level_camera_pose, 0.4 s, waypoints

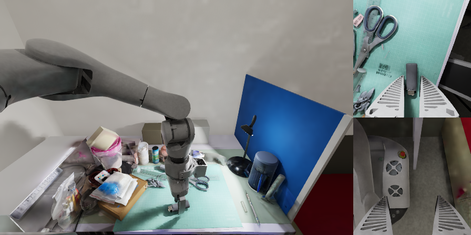R 324 761 138, 0 94 34, 100 0 -1, 119. L -1 548 338, -1 100 -1, 28 0 -96, 39. Base. Camera 574, -1 45 89, 100 2 0
R581690284500594534600500499119 L500637335499600499528500404039 B500500500

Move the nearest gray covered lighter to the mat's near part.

L499638335500600500528500404033
